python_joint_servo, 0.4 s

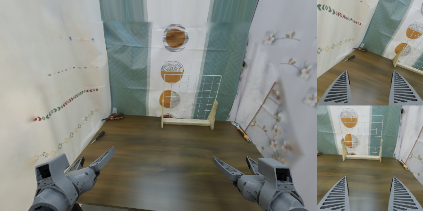R joints -144 4 9 -166 4 -25 7, 208 -259 165, 92 1 -39, 1 -100 1, 119. L joints 141 -18 -10 -167 -17 30 -12, 214 262 176, 94 1 -35, 12 -94 31, 119. Base. Camera -121 26 594, 87 0 -50, 1 -100 1
right.servo_j([-2.508, 0.065, 0.156, -2.896, 0.077, -0.438, 0.121])
right.gripper.move(0.119)
left.servo_j([2.458, -0.315, -0.167, -2.906, -0.292, 0.520, -0.206])
left.gripper.move(0.119)
base.move(0.000, 0.000, 0.000)

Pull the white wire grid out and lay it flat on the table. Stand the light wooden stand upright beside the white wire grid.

right.gripper.move(0.118)
base.move(0.010, 0.003, -0.002)
